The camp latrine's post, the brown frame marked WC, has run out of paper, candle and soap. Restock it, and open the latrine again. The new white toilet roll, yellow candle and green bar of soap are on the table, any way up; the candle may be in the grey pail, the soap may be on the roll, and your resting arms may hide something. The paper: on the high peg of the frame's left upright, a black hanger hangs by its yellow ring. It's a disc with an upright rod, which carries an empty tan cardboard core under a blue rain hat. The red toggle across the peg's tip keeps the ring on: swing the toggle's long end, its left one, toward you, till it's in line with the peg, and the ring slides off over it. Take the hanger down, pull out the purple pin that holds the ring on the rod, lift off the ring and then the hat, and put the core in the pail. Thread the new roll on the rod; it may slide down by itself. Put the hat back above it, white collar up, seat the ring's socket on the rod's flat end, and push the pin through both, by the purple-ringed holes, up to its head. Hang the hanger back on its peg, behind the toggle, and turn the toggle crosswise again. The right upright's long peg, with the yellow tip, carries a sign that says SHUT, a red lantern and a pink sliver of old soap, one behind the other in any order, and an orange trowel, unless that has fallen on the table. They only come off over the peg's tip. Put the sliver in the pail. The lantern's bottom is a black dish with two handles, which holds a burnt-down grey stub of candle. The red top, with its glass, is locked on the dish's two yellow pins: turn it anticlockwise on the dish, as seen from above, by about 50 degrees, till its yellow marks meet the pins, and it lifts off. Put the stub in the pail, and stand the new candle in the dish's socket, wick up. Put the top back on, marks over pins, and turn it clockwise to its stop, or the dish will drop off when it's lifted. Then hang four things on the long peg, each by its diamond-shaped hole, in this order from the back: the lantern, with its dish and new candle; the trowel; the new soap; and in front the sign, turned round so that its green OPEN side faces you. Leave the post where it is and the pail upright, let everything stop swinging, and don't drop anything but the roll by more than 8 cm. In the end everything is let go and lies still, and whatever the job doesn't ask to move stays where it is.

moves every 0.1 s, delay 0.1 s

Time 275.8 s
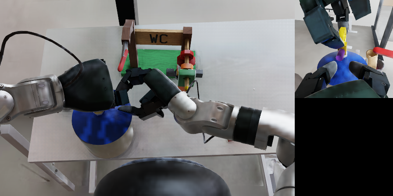C563 R483651324408530476474498597022e557624292 L471642320488598515599511508037e424608274

R530479483508491486500 L510494515502503501490
R519488487505494491500 L503496513502501502490
R522495489504495488505 L503496513502500502490
R530499492505497484505 L506496514503502502490
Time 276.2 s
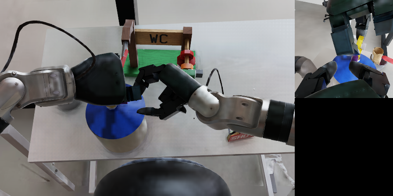C563 R492645319415544471465494593022e565614289 L477640322491598515600509500037e427610279

R540504496506499480505e519483484 L508495515503503501490
R539511498505501479505 L505496515503502501490
R528509501504501485505 L500496512
R528511504504503486505 L497496512502498501490
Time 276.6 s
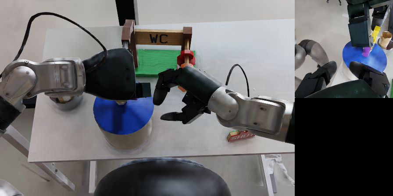C563 R504646317428563473462497592023e570609285 L482640325493598517599508492037e430611284

R533515506504504485505 L495496513502498502490
R531514507503504486505 L496496513503499501490
R532513508504504485505 L495497514503497501490
R536514509504505483505 L495496515503496501490
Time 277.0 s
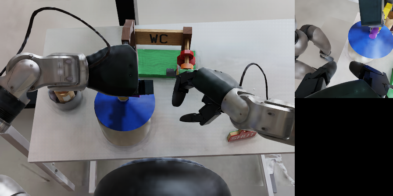C563 R513650318438575477464499593023e572606282 L483640327494598517599508489037e432611286

R531511508504505486505 L495495514502496501490
R532509506504504485505 L493496511502496501490
R538509506505504483505 L493497508502496502490
R532507506504504486505 L494496507503496502490
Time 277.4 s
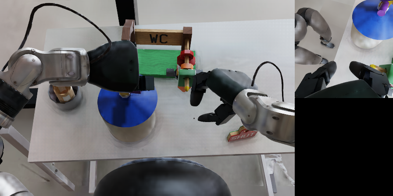C563 R524654320451586483468501595024e574605280 L483640328494598517599508488037e434611287

R532506505504504485505 L494496507503496501490
R536506504505505482505 L494495508503496501490
R542506504506506478505 L495496507502497501490
R543507502505507477505 L497496504
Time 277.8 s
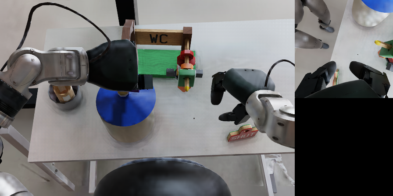C563 R535656322468594489472501596024e575603277 L482640329493598518599509490037e433611287

R541508501505507477505 L498499502
R540510500506508477505e502507498
R537516500507507477505e500514503
R533520501508506477500
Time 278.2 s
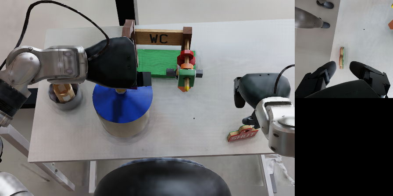C563 R547660321493600495479504598025e575604277 L482639330492598518599510492037e433610287

R524524503508504480500
R520527501505503484500
R516520501504503488500
R514515501504502491500
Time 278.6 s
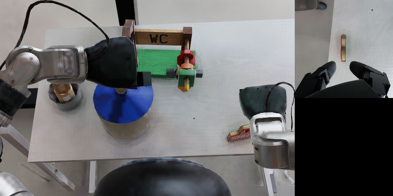C563 R553669320512599501482501598025e573611281 L482639330492598518599510492037e433610287

R510515500503501493500
R508515500502501494500
R508509501501501495500
R508507500501501495500
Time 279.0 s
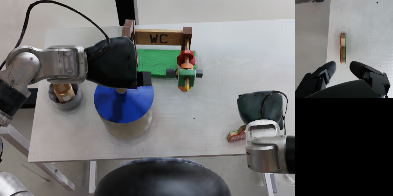C563 R554674321518598503482500598025e572616282 L482639330492598518599510492037e433610287

R508508499501501496500
R507509499501501496500
R507509499501501496500
R507508499502501495500
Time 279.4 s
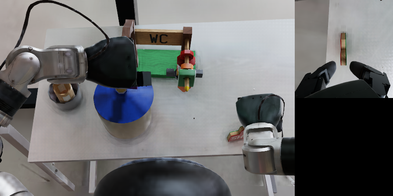C563 R554676320521598504482500598025e571619282 L482639330492598519599510492037e433610287

R507507499501501496500
R507504500501501497500
R506501500
R505502499
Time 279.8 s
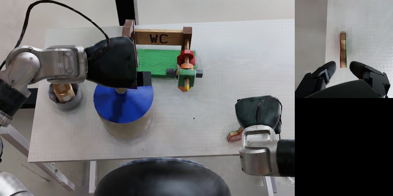C563 R555678320523597505483500598025e570620283 L482639330492598519599510492037e433610287

R505501499
R505501499
R504501499
R504501499
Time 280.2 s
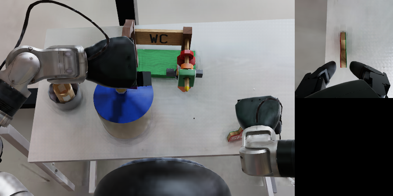C563 R555678320524597505483499598025e570621283 L482639330492598519599510492037e433610287

R503500500
hold
hold
hold
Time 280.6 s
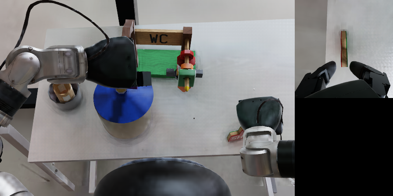C563 R556679320525597505483500599025e570621282 L482639330492598519599510492037e434610287

hold
L500500503501499500490
L500500506
L500500509
L499500510501499500490
L499501510
L500502510
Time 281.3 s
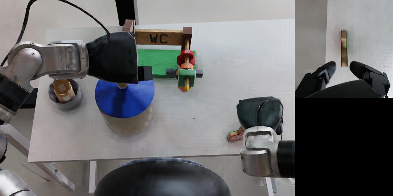C563 R556679320525597505483500599025e570621282 L482639333492598520599509493037e435610289

L501502512
L501502513
L500502516
L500502517
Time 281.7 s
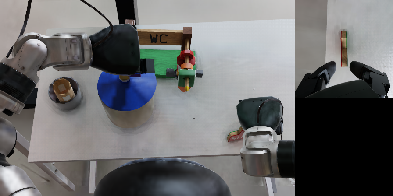C563 R556679320525597505483500599025e570621282 L483639338493598520599509492037e439610291

L499502518
L498502517
L497503511
L496503510
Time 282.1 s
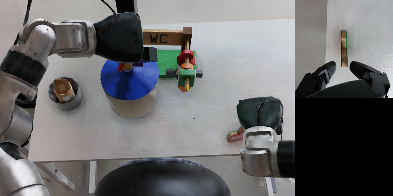C563 R556679320525597505483500599025e570621282 L484639344493598520599509493037e445608295

L497502509
L498502510
L497502509
L497503508
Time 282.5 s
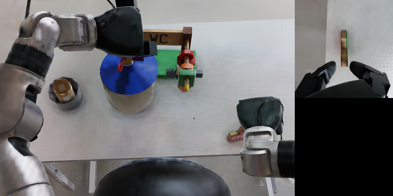C563 R556679320525597505483500599025e570621282 L485639347493598520599509493037e449607297

L496503507
L496505504
L496507502
L498505501
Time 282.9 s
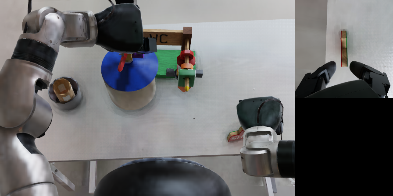C563 R556679320525597505483500599025e570621282 L484640349493598520599509493037e452606298

L498504501
L498503500
L498502500
L498502500
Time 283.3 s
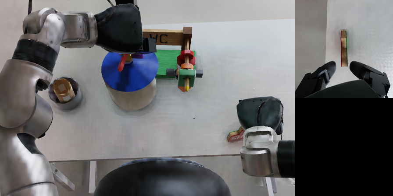C563 R556679320525597505483500599025e570621282 L484640349493598520599509493037e452606298

L498502500
L498502500
L498502500
L498501500
L498501500
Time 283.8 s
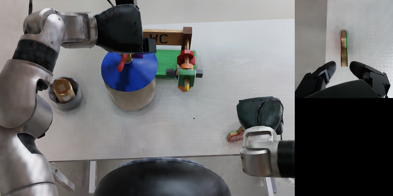C563 R556679320525597505483500599025e570621282 L484640349492598520599509493037e452606298

L498501500
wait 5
L500501499500500500522
L500501499500500500522
L499501499500500500519
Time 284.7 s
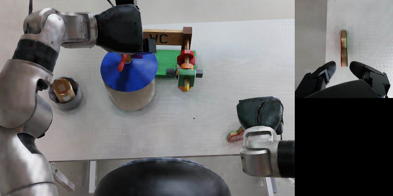C563 R556679320525597505483500599025e570621282 L484640349492598520599510493039e452606298

L500501500500500499512
L501500500500500499509
L502500500500500499507
L502500494500500499506
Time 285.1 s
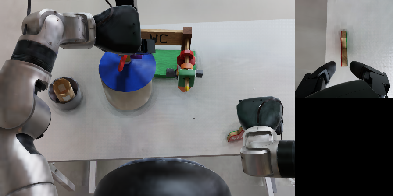C563 R556679320525597505483500599025e570621282 L483641349491598520599510494048e451607298

L502500488500500499505
L502498482500501499505
L501496480501502500505
L499495481501502499506
